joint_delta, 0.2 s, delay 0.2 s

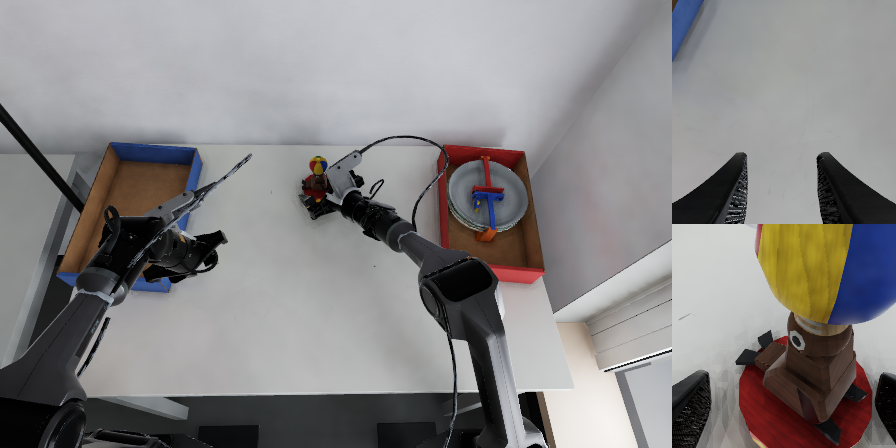R joints 23 140 -95 -60 -17 51, 547 13 21, 63 57 -52, 66 -75 -2, 93. L joints -9 83 -59 -10 52 -31, 309 222 122, 23 -13 -96, 45 -87 22, 40. Camera -3 1 850, 48 -3 -87, 1 -100 3

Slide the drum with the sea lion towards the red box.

R501513456461510549501 L500500500500500500501
